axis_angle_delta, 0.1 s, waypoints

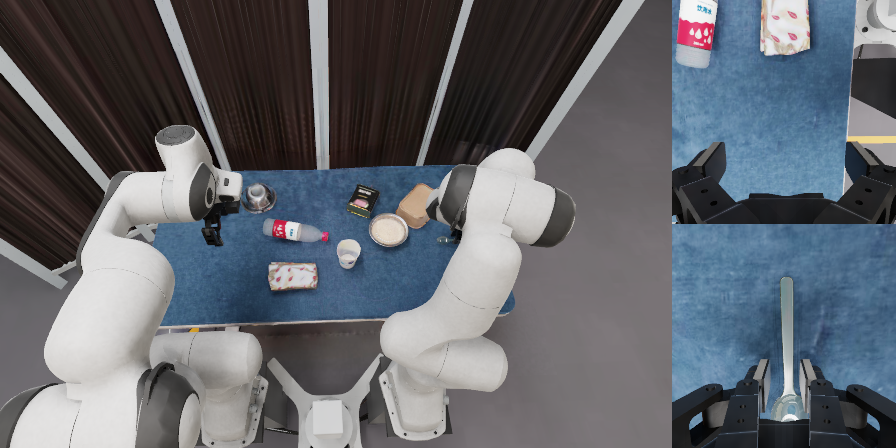R 450 -467 25, 1 0 -100, -100 -2 -1, 23. L 333 252 318, -1 0 -100, -100 0 1, 85. Camera -171 -18 1139, 52 -3 -85, -4 -100 1

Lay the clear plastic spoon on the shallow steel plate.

right position: 0.1 0.0 -0.5; rotation: -0.29 0.94 0.19 0.5; gripper: 2.3
